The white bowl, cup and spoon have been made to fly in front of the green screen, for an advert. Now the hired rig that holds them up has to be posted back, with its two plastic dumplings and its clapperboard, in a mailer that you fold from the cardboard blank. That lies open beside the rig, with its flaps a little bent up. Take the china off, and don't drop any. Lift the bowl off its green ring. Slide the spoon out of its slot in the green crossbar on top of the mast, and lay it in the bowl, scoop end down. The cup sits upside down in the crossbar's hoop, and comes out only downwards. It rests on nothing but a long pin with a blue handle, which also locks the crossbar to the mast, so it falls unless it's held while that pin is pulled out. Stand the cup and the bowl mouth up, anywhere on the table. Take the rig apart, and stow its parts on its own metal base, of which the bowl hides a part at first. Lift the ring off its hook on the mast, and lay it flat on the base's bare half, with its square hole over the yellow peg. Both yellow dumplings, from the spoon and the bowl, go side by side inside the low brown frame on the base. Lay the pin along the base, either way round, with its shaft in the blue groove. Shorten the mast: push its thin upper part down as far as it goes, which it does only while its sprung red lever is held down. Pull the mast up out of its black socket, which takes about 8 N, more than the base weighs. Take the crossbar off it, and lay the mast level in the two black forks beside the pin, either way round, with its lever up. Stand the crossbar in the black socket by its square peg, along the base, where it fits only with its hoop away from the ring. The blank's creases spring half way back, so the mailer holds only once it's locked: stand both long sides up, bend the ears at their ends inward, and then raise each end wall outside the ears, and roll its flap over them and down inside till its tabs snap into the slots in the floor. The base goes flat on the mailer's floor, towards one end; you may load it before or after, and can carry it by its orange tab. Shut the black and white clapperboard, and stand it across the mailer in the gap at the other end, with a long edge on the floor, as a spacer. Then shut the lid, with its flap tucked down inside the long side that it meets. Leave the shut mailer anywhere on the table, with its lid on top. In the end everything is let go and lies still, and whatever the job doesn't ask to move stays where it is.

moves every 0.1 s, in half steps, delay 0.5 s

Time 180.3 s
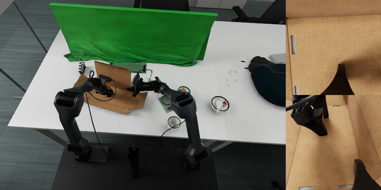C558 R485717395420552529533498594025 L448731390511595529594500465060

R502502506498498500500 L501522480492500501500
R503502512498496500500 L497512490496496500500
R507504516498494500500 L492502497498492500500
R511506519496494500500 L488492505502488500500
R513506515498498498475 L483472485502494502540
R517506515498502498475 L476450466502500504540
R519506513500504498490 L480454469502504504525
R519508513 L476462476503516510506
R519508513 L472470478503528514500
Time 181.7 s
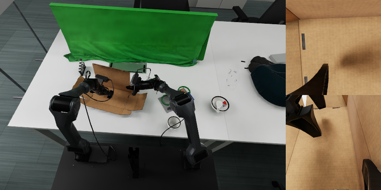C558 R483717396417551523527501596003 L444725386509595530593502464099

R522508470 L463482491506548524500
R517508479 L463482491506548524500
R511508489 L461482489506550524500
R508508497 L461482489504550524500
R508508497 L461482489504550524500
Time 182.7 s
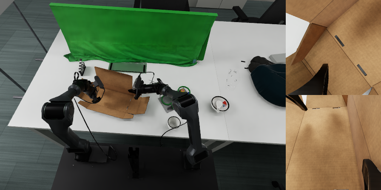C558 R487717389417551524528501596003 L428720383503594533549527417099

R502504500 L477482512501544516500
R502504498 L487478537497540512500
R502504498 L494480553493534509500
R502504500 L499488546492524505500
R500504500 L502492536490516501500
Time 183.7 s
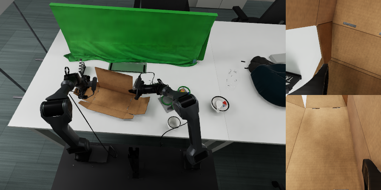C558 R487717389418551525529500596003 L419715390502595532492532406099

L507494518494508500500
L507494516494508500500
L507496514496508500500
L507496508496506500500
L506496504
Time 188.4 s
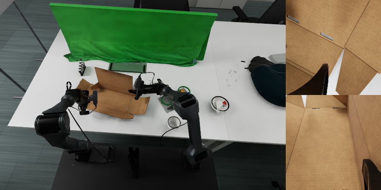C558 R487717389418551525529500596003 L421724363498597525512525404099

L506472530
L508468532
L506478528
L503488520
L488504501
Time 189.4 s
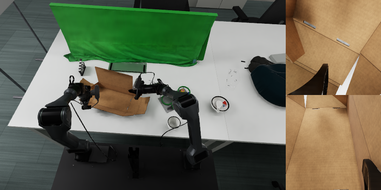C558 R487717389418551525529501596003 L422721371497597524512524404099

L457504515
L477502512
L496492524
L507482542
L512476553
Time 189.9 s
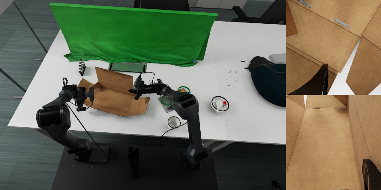C558 R487717389418551525529501596003 L412723370497597524513524404099

L518478553
L518482551
L520484557
L515490545
L519492539
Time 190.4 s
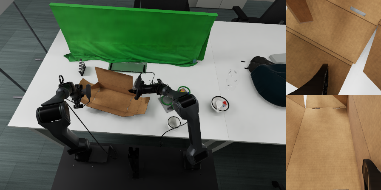C558 R487717389418551525529500596003 L410721377498596527513527405099

L521496537
L522496535
L516498523
L513500517
L513500515
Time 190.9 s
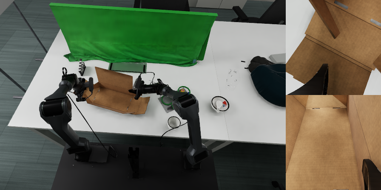C558 R487717389418551525529500596003 L413718385497597525512525404099

L513500517
L513500515
L513500515
L513500513
L511502511
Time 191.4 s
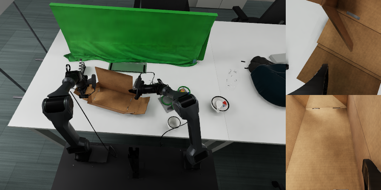C558 R487717389418551525529500596003 L417717389497597525513526404099

L507502508
L502502504
hold
hold
hold
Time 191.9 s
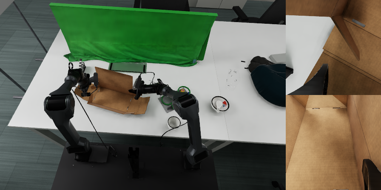C558 R487717389418551525529500596003 L419716392497597526513526404099

hold
hold
hold
hold
L479476487498488500500
L456452477494478498500
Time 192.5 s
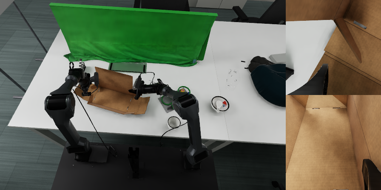C558 R487717389418551525529500596003 L420716393497597525514525404099

L446442472494468494460
L440438474497464490460
L449454482501464484460
L457468489505462480460
L468480496508462473460
L472484500510460471464
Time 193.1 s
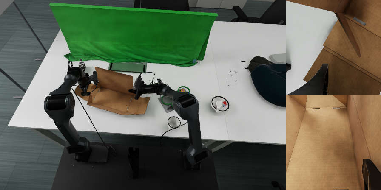C558 R487717389418551525529500596003 L416713391497598521523522405085

L472486504512460471480
L472490504512460471500
L472492506512460471500
L470494508512460469500
L470498508512460469500
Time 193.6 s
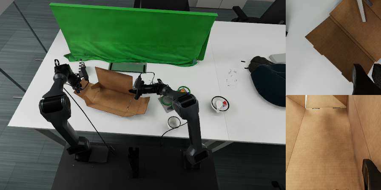C558 R487717389418551525529500596003 L407708388504598521549517414002

L470502506512460469500
L470504506510460469500
L470506504510460469500
L470506504510458469500
L470504504510458471500
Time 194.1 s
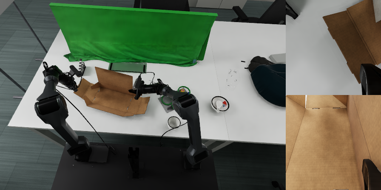C558 R487717389418551525529500596003 L401707389516594530573509432000

L470506506510460471500
L470508506510462471500
L474528506508472471500
L478544506506480472500
L482566507504494474500
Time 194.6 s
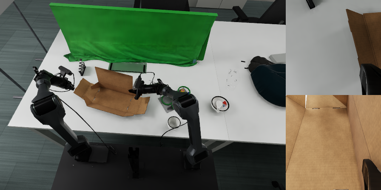C558 R487717389418551525529500596003 L396707390524588540589496454000

L486580507504506476500
L490560505505508484500
L492556505507510485500
L493558509507512483500
L492546507507508485500
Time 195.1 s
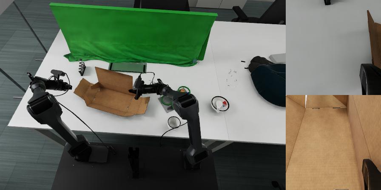C558 R487717389418551525529500596003 L391714391533581548593479470000

L494524504505504492500
L496500502506502498500
L516494497
L537496489
L553498484
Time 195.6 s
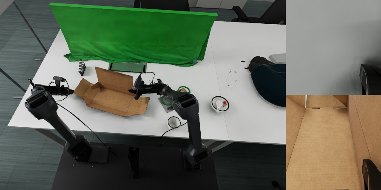C558 R487717389418551525529500596003 L390729392546576546588468464000

L557496484
L557492486
L555492486
L557488484504498500500
L557482484
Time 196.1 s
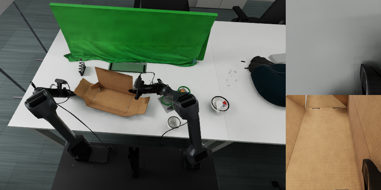C558 R487717389418551525529500596003 L395731390548575545587466463000

L557474484
L559468484
L559468482
L557470482
L539480487
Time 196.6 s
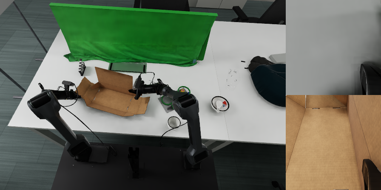C558 R487717389418551525529500596003 L406730387547575546587467464000

L525490490
L516496493
L514496493
L483494489496498502500
L453494485492496507500
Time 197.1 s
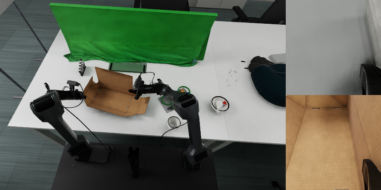C558 R487717389418551525529500596003 L416725384547575547588469463000

L447494486493496509500
L427492487493496513500
L421490487493496515500
L435492490495498512500
L455498485493508517500
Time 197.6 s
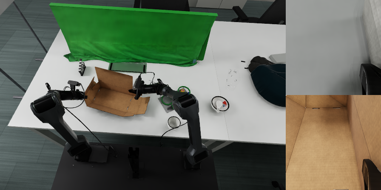C558 R487717389418551525529500596003 L415725383546576546588468465000

L471502482493518521500
L479502479492526527500
L487502479494530530500
L493500480494534532540
L493496482496536534540
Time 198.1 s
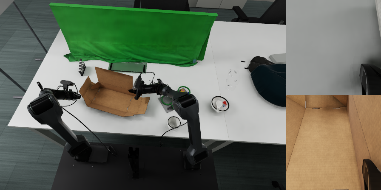C558 R487717389418551525529500596003 L403724381538582543591475467000

L491496483497536536540
L489496485499536536540
L491496485499536536540
L493498482499536536539
L493500480497536536522
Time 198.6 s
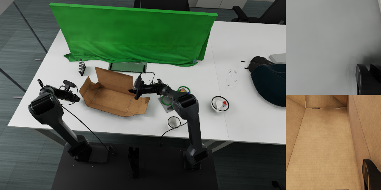C558 R487717389418551525529500596003 L403726376531590530585487450031

L493500480497536536508
L491498487500526526500
L491498489500524524500
L493498488500526526500
L493498490500522522500
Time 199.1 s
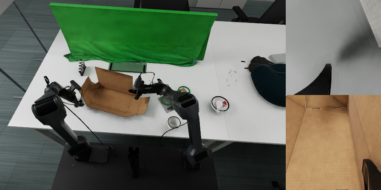C558 R487717389418551525529500596003 L403726372517597520571502429099

L493498488500524524500
L493498488500526526500
L493496490500522522500
L492496497501512514500
L490494501503504508500
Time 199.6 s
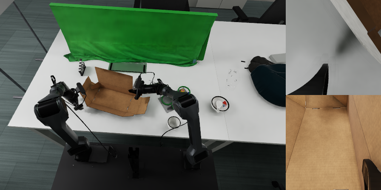C558 R487717389418551525529500596003 L404727369504599514554510416099

L492494503504502504500
L492496503504500504500
L492496503
L494496502
L496496500
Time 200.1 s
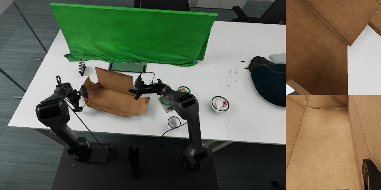C558 R487717389418551525529500596003 L404727367496599512543512410099

hold
hold
hold
hold
L518502499
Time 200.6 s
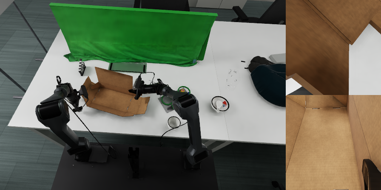C558 R487717389418551525529500596003 L403727368495599514542515410099

L536504498502500500500
L550504495
L554504494504502502500
L554504492506500502500
L553504490506500504500
L553500488510500505500
L559500486510504505500
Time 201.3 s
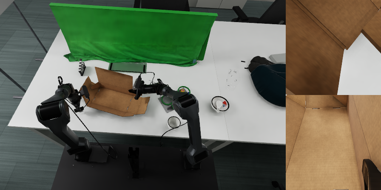C558 R487717389418551525529500596003 L407727367494599514542515411099

L565504481510506505500
L569508477508508505500
L552514476500510502500
L531518478494508500500
L520514495492502501500
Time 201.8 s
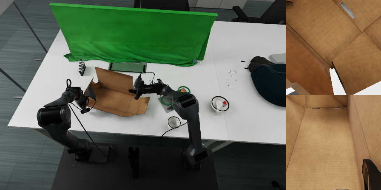C558 R487717389418551525529500596003 L416725366489597523545525414099

L523510510492498499500
L526502522488490497500
L528492530484486495500
L531484536481480491500
L539476543483474485500
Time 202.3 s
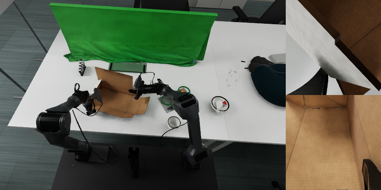C558 R487717389418551525529500596003 L424725365488595529542531415100

L545472543485468479500
R496502494 L549470543484464475500
R493502490 L542480533489472481500
R491502491 L532492522495484486500
R491502491 L521500513499492492500
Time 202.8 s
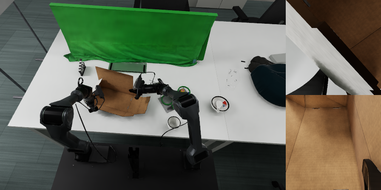C558 R488717390418552526530500595003 L426723368486598515549520415100

R491500491 L519502511500498494500
R493500490 L519502511500498494500
R493502490 L519502511500498494500
R493502490 L517502509
R493502490 L510502505
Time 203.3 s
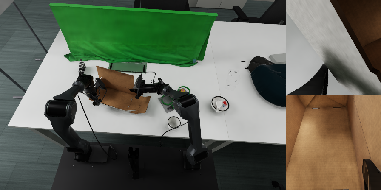C558 R489717391419552527531499595003 L430719372492599507563510423100

R493500490 L506502502
R491502491
R493502490
R493500490 L500496502509502507500
R493502490 L500488504517502513500
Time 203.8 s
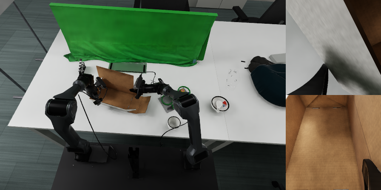C558 R489717391419552527531499595003 L432719374494600507564509424100

R491502491 L496484506525502520500
R493502490 L491476509530502524500
R493502490 L489470511532504524500
R491502491 L487468511532502524500
R491500491 L487474509525502516500
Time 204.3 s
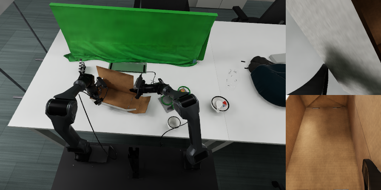C558 R489717391419552527531499595003 L433720374492599509564511424100

R493502490 L486480507517500511500
R493502490 L486484507510500505500
R491500491 L486486507508500503500
R491500491 L486486505506500504500
R491502491 L486486505506500504500
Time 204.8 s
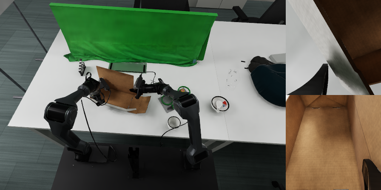C558 R489717391419552527531499595003 L433717375479595525560532427100

R491502491 L486488505504500504500
R493502490 L488492503
R493500490 L492498501
R491502491 L494498498
R491502491 L494500498
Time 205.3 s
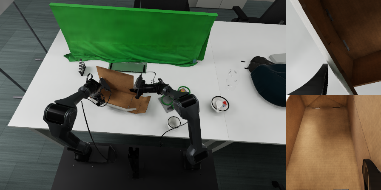C558 R489717391419552527531499595003 L433716375478594527560535428100

R491500491 L496500498
R493500490
R493502490
R491502491
R491500491 L512504495496500496500
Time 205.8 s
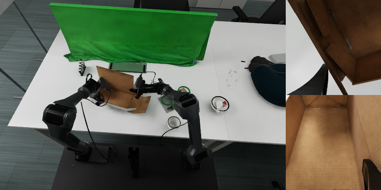C558 R489717391419552527531499595003 L432715376477593529559537428100

R493500490 L525506490491500493500
R493502490 L537510485485500489500
R491502491 L545512483481500485500
R493502490 L551520482481502483500
R493500490 L555526480481502483500
R493502490 L551538482483504487500
R493502490 L545544483485504491500
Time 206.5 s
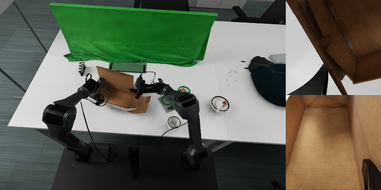C558 R489717391419552527531499595003 L432715375478594527560535428100

R493502490 L533550486490504497500
R493502490 L525550488494502500500
R493502490 L519548487
R493502490 L513542485494502502500
R493502490 L505538484494502504500
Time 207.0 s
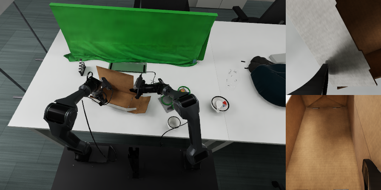C558 R489717391419552527531499595003 L439717374486597521563525426100

R493500490 L499536486496502506500
R493502490 L497538486496500506500
R493502490 L495540486499500508500
R493500490 L495538486496500506500
R493502490 L497532486494500504500
